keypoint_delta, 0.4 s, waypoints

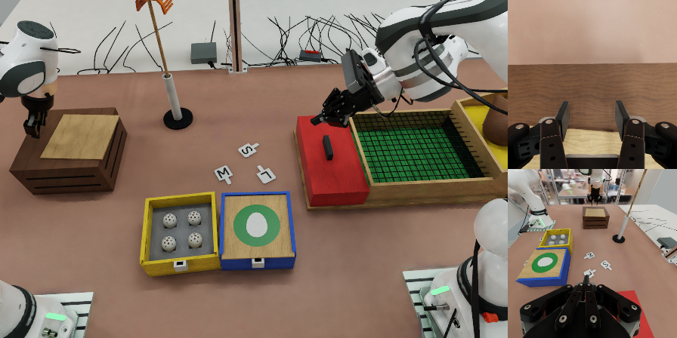R 163 616 622, -73 68 3, 3 -1 100, 0. L -644 701 678, -45 89 -1, -4 -1 100, 50. Camera 869, 0 80 60, 100 0 0

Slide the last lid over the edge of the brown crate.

R500500500500500495500500504 L499523502499499495499499504
